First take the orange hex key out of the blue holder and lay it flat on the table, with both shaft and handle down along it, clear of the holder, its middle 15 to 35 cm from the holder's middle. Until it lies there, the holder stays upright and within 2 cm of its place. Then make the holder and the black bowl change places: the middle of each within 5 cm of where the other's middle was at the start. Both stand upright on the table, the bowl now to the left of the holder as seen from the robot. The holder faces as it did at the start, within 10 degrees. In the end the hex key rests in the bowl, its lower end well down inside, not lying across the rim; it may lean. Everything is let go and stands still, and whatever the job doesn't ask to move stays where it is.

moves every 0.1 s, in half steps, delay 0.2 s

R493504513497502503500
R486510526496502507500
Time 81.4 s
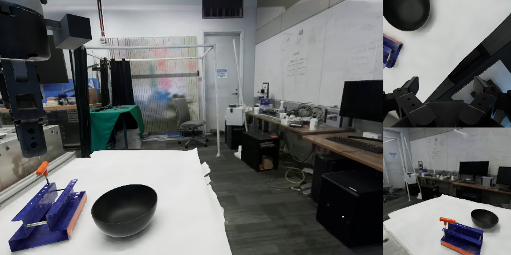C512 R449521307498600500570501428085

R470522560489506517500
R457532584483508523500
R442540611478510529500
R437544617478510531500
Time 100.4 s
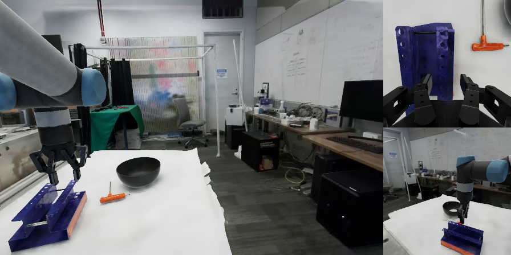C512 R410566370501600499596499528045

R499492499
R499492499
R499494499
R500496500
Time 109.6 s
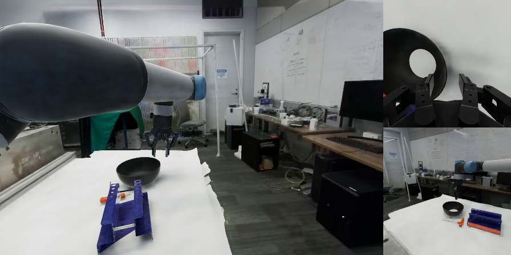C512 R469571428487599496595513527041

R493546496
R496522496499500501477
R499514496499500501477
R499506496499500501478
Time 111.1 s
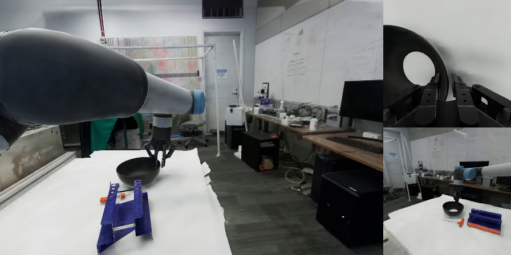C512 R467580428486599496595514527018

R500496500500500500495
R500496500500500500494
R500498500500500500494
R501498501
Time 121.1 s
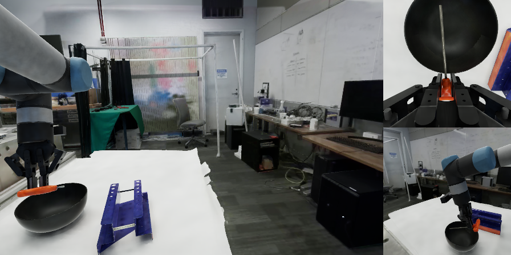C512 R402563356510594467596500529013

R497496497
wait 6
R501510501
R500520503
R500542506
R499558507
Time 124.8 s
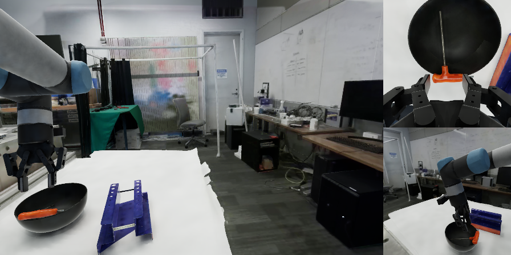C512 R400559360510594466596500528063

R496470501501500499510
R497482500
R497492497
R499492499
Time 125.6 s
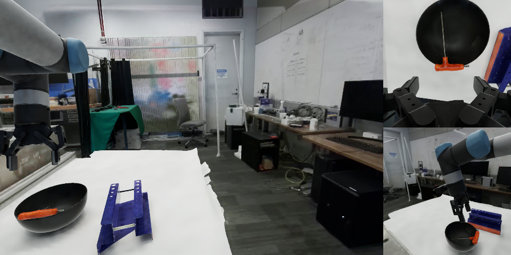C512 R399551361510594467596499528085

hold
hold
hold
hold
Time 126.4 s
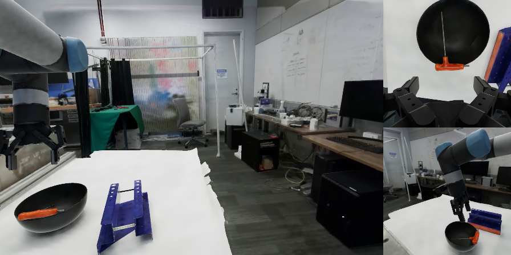C512 R399551361510594467596499528085

hold
hold
hold
hold
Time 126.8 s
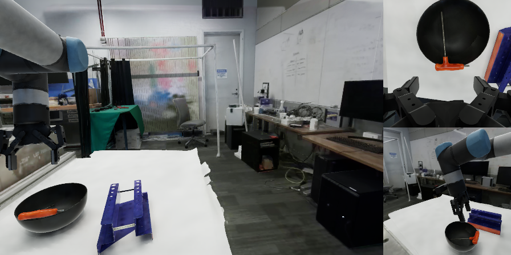C512 R399551361510594467596499528085

done
